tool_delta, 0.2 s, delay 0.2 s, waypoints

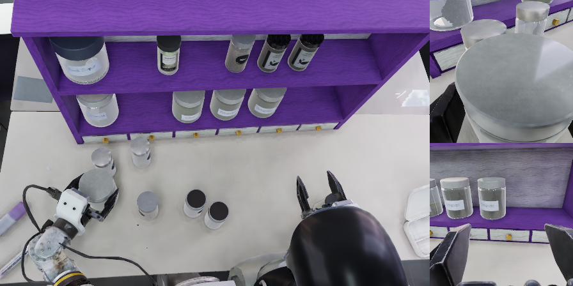R 308 709 242, -23 -1 97, 97 0 23, 64. L -141 796 238, 44 23 87, 89 2 -46, 70. Camera 859, 12 91 40, 99 -13 0

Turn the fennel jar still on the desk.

R473524454477489501501 L490501502507501496495
